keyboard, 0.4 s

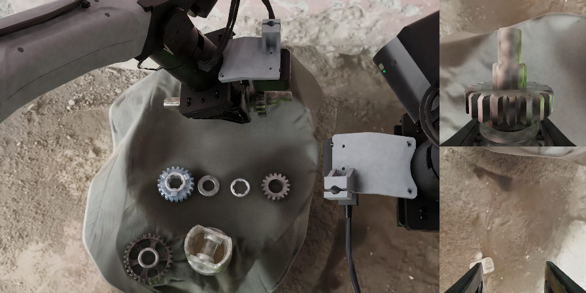R 185 556 191, 2 98 18, 3 -18 98, 45. L 17 665 343, 51 86 -4, -5 -2 -100, 39. Camera 702, -2 92 39, 100 2 0

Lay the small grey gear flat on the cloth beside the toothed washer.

R> x1 L> f10 s1 j1 x39
